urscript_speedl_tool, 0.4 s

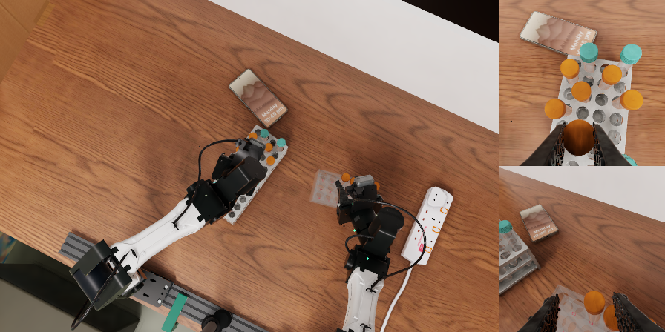R 234 1309 199, -23 44 87, 97 5 24, 37. L -9 1292 253, 26 76 60, 90 4 -44, 20. Camera 1470, 0 98 18, 100 0 0

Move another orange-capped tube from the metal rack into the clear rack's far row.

speedl(in_tool([0.053, -0.068, -0.072, 0.20, 0.01, -0.07]), a=5) # right
rq_move(147) # right
speedl(in_tool([0.087, 0.001, -0.116, -0.03, -0.06, 0.07]), a=5) # left
rq_move(212) # left
